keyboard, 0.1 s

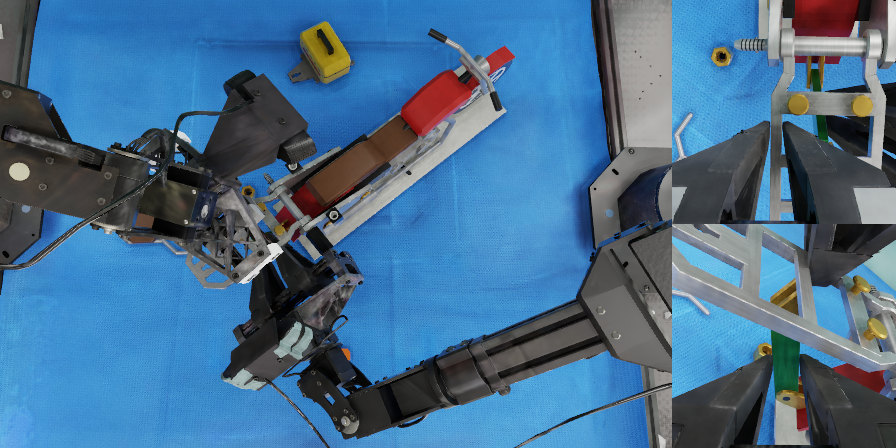R -59 560 82, -50 24 83, 71 -44 55, 14. L -84 513 114, 22 96 15, 65 -3 -76, 6. Camera 675, 4 98 19, 100 -4 0

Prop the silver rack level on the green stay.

R> x14 L> f1 i1 l1 x6
